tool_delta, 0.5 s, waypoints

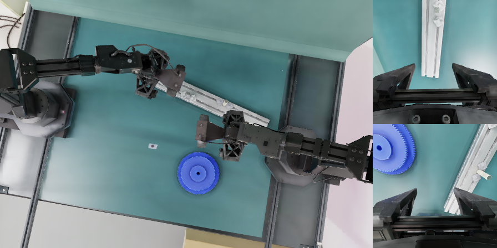R 126 980 59, -9 100 2, 11 -1 99, 73. L -95 973 254, 21 98 4, -34 11 -93, 73. Camera 1115, 0 99 11, 100 0 0

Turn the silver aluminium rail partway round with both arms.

R441585517500491535501 L501484544485479509500
